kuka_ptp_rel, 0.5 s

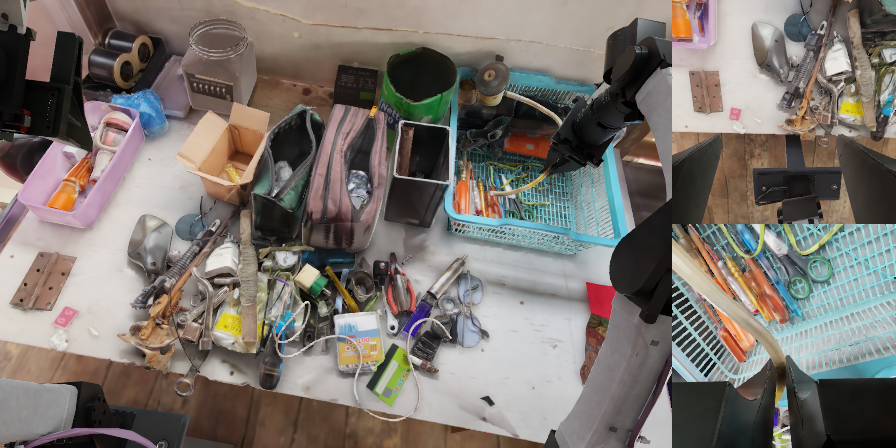R joints -6 134 130 -70 -1 24, 487 -338 173, 29 -2 -96, -48 -87 -12, 7. L joints 11 86 111 -87 6 10, 280 340 369, 48 -2 -87, -1 -100 1, 87. Camera 5 7 726, 50 1 -87, 11 -99 5

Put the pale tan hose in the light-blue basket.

R: PTP_REL {A1 -2.36, A2 3.97, A3 -6.21, A4 6.57, A5 1.26, A6 8.67}
R: GRIP(0.0)
